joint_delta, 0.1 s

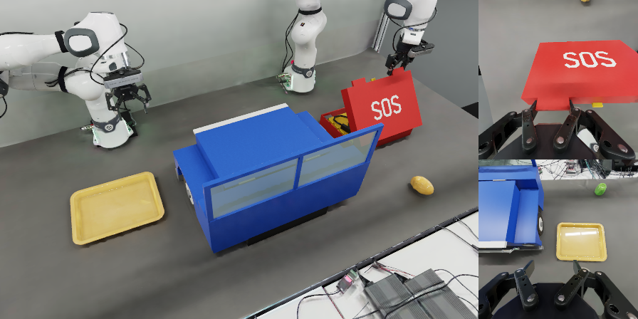R joints -99 79 141 -159 -57 91 69, 313 -417 334, 34 0 -94, 0 -100 0, 84. L joints 33 -13 -6 -134 0 119 26, 410 731 281, -4 1 -100, 1 -100 -1, 66. Camera 1335 -459 1077, -64 29 -71, 41 91 0

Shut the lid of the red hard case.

R500500500500500500500501 L501463518429484542533460
